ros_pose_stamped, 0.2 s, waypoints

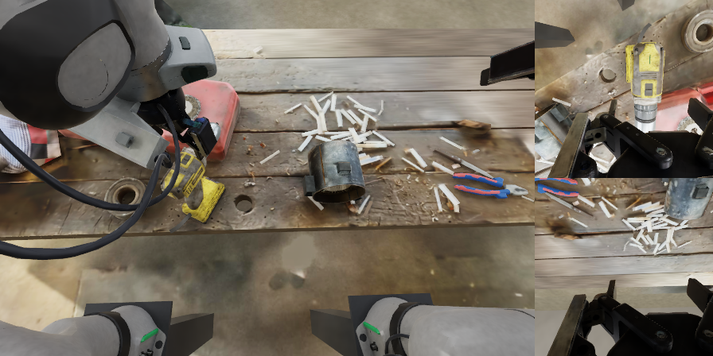R 350 -365 417, 51 -2 -86, 2 100 -1, 88. L 329 140 281, 1 1 -100, 45 89 2, 88. Camera 73 -3 698, 41 -3 -91, -3 -100 2
right_pose: {position: {x: 0.3498, y: -0.3654, z: 0.4171}, orientation: {x: 0.009, y: 0.965, z: -0.007, w: 0.264}}
right_gripper: {position: 0.0880}
left_pose: {position: {x: 0.3290, y: 0.1402, z: 0.2812}, orientation: {x: 0.230, y: 0.973, z: 0.008, w: 0.004}}
left_gripper: {position: 0.0880}

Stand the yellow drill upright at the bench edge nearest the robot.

right_pose: {position: {x: 0.3498, y: -0.3654, z: 0.4172}, orientation: {x: 0.009, y: 0.965, z: -0.007, w: 0.264}}
left_pose: {position: {x: 0.3244, y: 0.1446, z: 0.2871}, orientation: {x: 0.232, y: 0.973, z: -0.001, w: -0.001}}
